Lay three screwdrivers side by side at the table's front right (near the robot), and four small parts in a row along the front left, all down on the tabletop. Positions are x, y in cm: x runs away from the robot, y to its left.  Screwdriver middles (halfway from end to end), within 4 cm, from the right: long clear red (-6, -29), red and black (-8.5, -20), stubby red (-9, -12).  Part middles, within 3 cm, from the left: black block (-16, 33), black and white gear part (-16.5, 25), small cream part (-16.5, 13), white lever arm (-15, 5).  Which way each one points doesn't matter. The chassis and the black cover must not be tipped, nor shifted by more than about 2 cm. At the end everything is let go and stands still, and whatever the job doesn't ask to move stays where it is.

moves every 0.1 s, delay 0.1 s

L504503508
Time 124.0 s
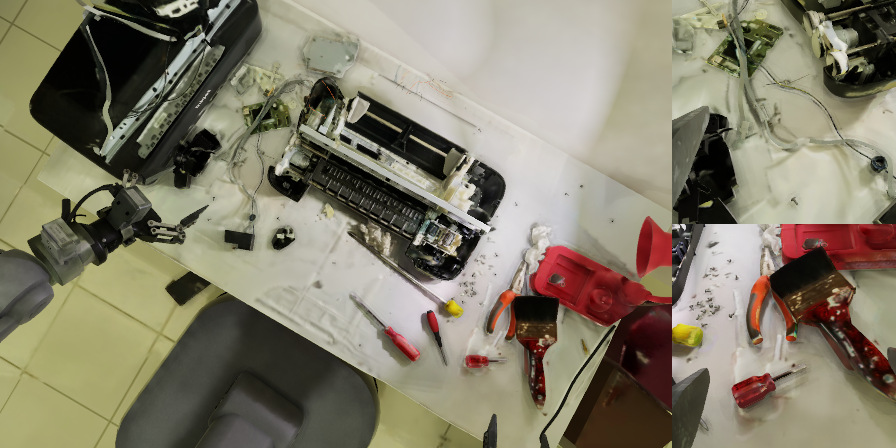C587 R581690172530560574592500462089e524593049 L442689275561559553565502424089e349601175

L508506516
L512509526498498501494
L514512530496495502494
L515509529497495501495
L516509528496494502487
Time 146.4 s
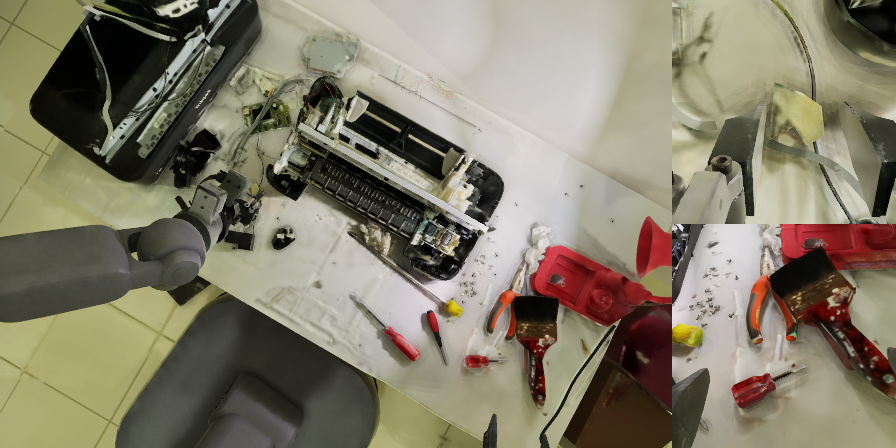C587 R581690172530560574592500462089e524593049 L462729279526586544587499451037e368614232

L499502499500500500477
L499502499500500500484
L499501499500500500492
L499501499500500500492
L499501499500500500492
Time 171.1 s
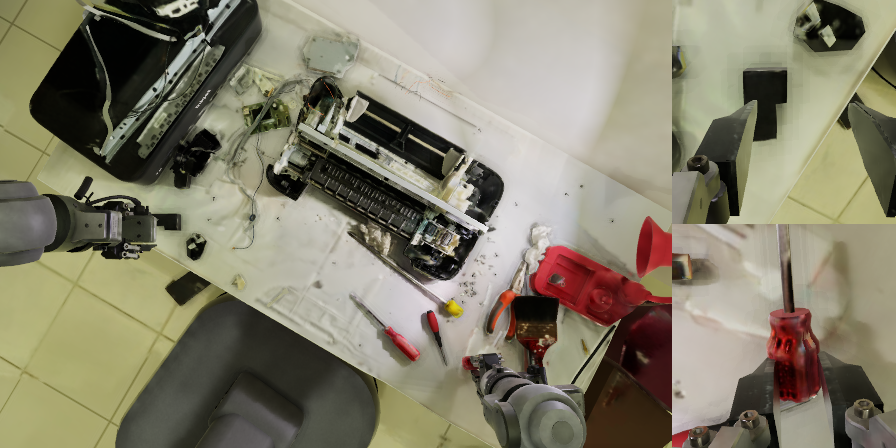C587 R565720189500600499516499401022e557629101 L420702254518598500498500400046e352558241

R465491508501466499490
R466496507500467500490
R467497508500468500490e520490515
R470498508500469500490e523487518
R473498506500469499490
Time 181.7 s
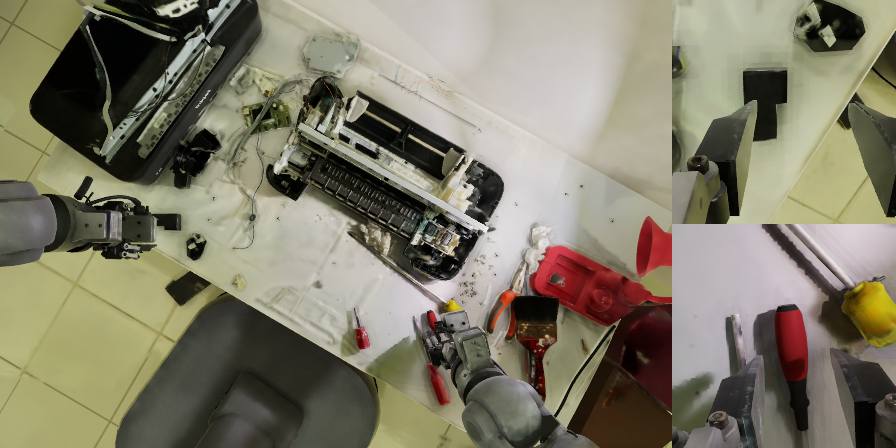C587 R553724206494598521596499529036e594578148 L420702254518598500498500400046e352558241

R499515501
R499508500499500500472
R499503500500500500472e499500506
R499500501500500500481
R500500500500499500492
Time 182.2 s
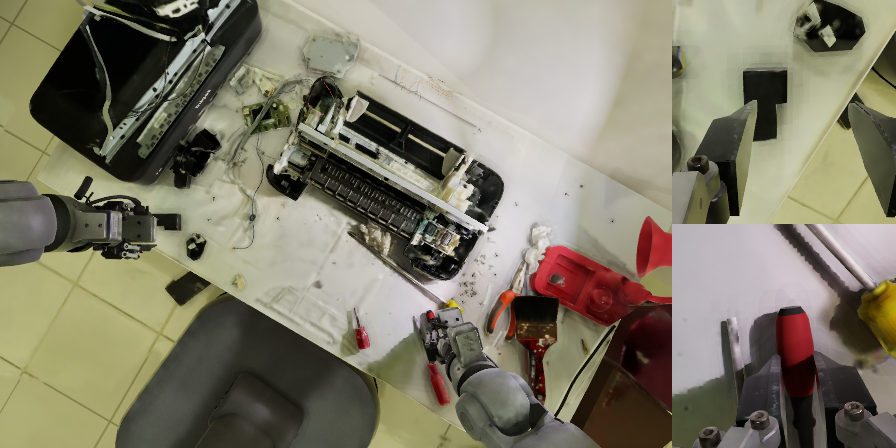C587 R553728207494598520596500530018e593580151 L420702254518598500498500400046e352558241

R500500500500499500492
R501500500500500500492
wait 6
R498491500
R497483500
R481479500
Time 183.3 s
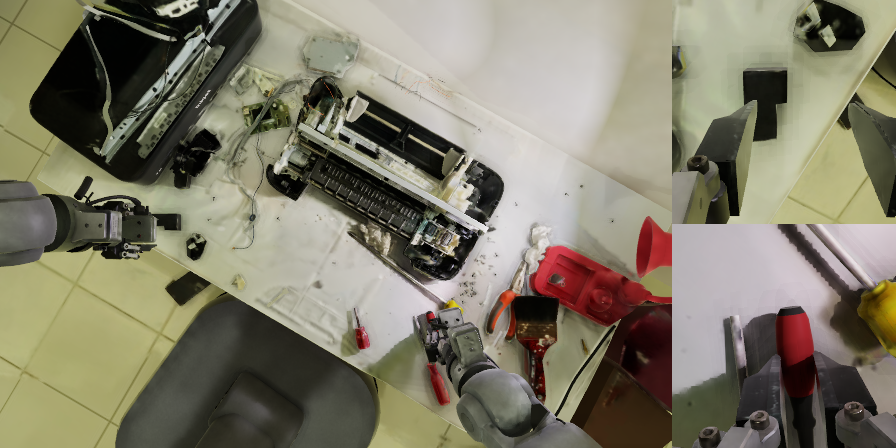C587 R552725206494598520595500530018e593580152 L420702254518598500498500400046e352558241

R466480498
R450490497500500501490
R446500497500501501490
R456511496
R471518497
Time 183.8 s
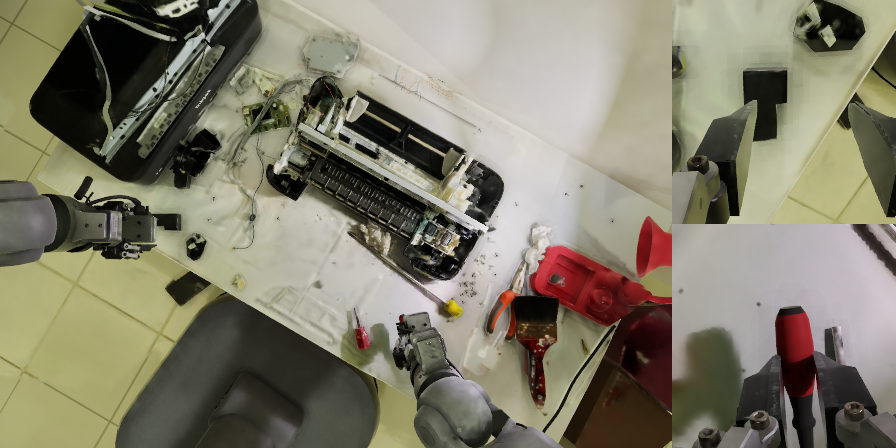C587 R533722205494598520596500528018e591583154 L420702254518598500498500400046e352558241

R489518499
R496514500
R499507500500500500514
R499502500500500500514
R498500501501500500511
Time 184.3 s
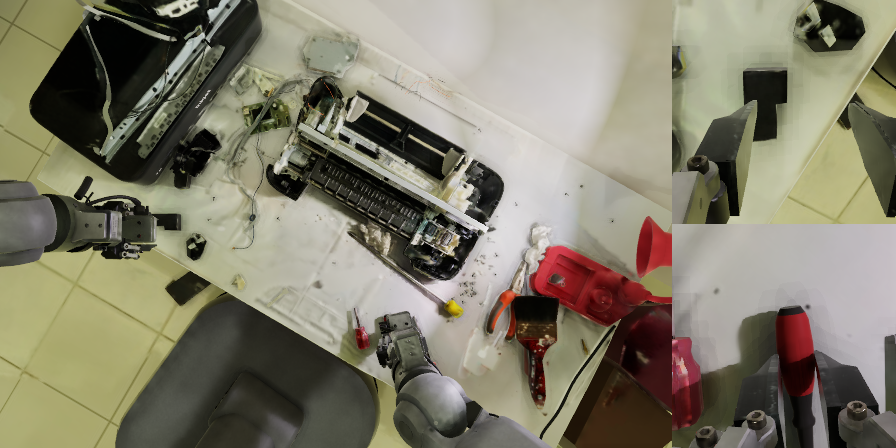C587 R531728205495598520596500528027e589588157 L420702254518598500498500400046e352558241

hold
hold
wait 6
R501491500
R501482500
R503467498499500500500
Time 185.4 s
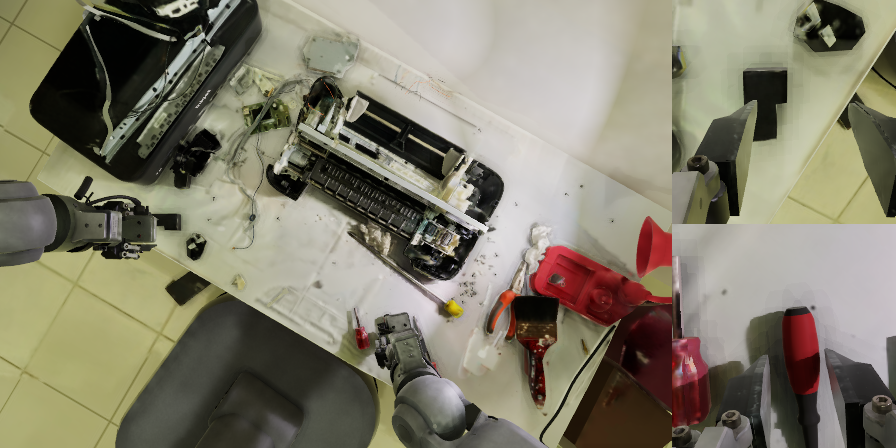C587 R530725205494598520596500528030e590585155 L420702254518598500498500400046e352558241

R504456496
R508454494499500499500
R510458489498500499500
R510472489
R509483490e504475496
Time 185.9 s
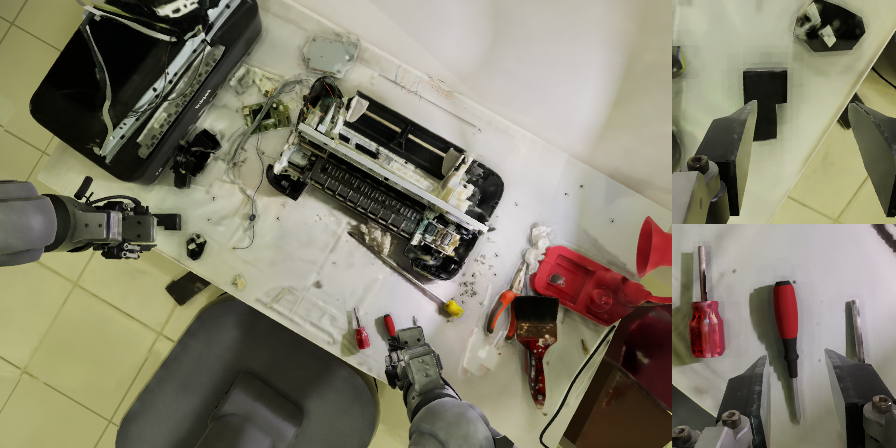C587 R534705201495598518596499528030e595574150 L420702254518598500498500400046e352558241

R506493492e501483504
R503498497
hold
hold
hold
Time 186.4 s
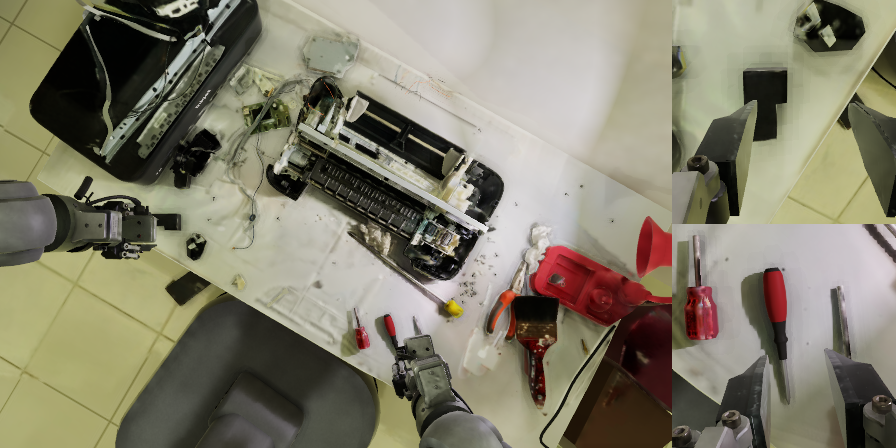C587 R535704199496598518596499528030e595569149 L420702254518598500498500400046e352558241

hold
hold
hold
hold
hold
hold
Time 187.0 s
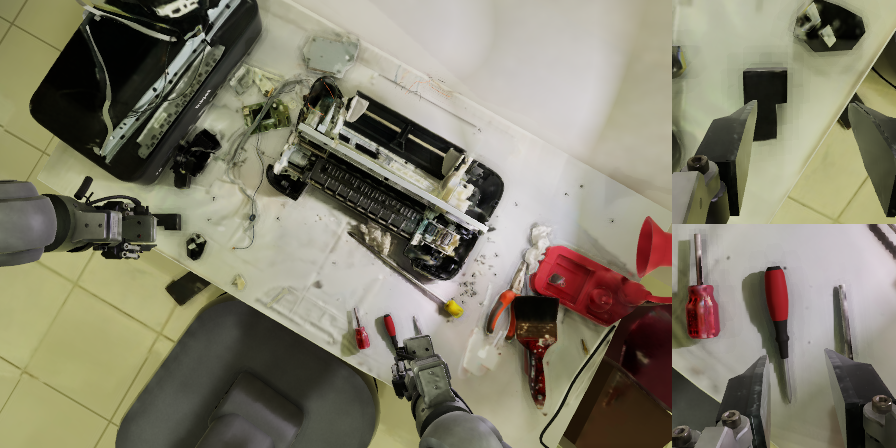C587 R535704199495598517596499528030e595569149 L420702254518598500498500400046e352558241

hold
hold
hold
hold
hold
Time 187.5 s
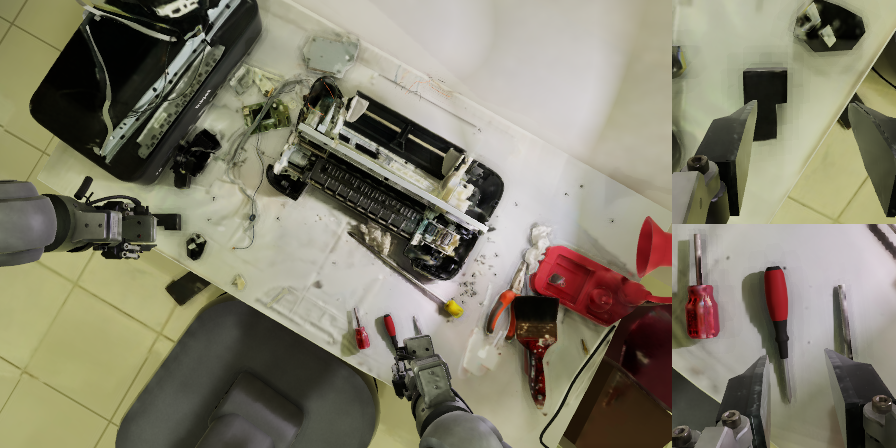C587 R535704199495598517596499528030e595569149 L420702254518598500498500400046e352558241

hold
hold
hold
hold
hold
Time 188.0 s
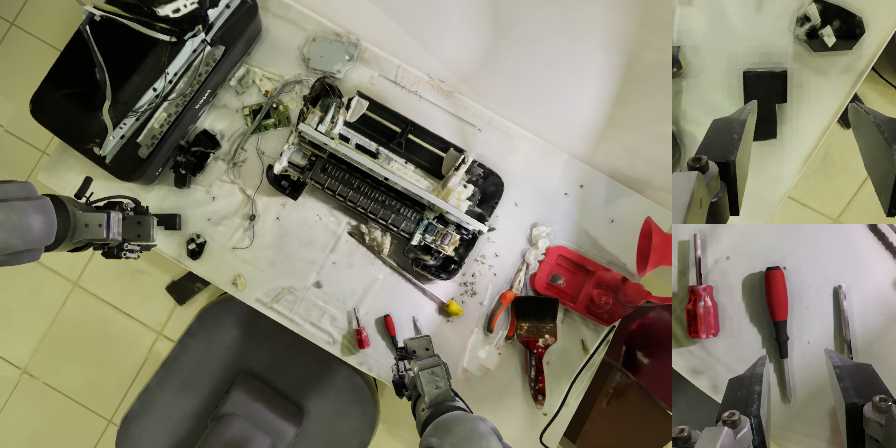C587 R535704199495598517596499528030e595569149 L420702254518598500498500400046e352558241

done
